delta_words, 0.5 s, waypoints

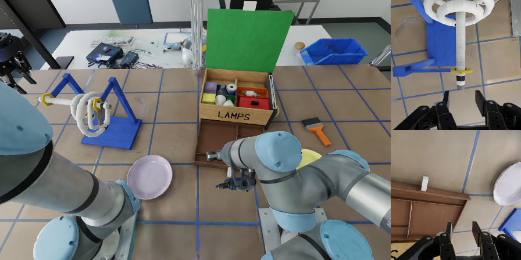R 65 560 261, -29 88 38, -95 -23 -18, 38. L -594 397 455, 0 100 0, -15 0 -99, 46. Camera 750, -2 83 55, 100 2 0

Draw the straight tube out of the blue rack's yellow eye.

R left 34 up 58 away 5 tipaway 12 ccw 9 tipleft 7 open 1 L right 0 close 1
